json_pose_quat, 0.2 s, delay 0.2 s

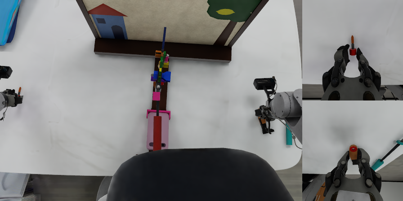R 327 -395 13, 0 0 -100, 9 -100 0, 23. L 373 544 33, 26 -1 -97, -4 -100 0, 20. Camera 193 31 1072, 17 0 -99, 1 -100 0
{"right": {"position": [0.327, -0.395, 0.013], "rotation": [0.002, -0.999, -0.044, -0.002], "gripper": 0.023}, "left": {"position": [0.373, 0.544, 0.033], "rotation": [0.002, 0.991, -0.022, 0.131], "gripper": 0.020}}

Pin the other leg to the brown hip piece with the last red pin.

{"right": {"gripper": 0.000}, "left": {"position": [0.371, 0.544, 0.021], "rotation": [0.002, 0.991, -0.020, 0.132], "gripper": 0.000}}
